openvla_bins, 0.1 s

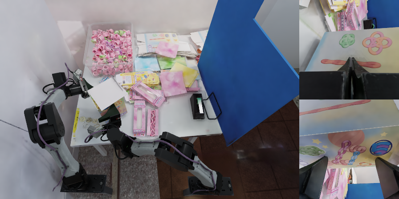R -193 62 866, -47 -73 50, 12 -61 -78, 87. L -290 -48 943, 81 -25 54, 44 -35 -83, 0. Camera 925, 0 -53 -85

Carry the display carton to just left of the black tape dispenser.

131 127 124 128 128 129 255 131 127 125 128 128 129 0
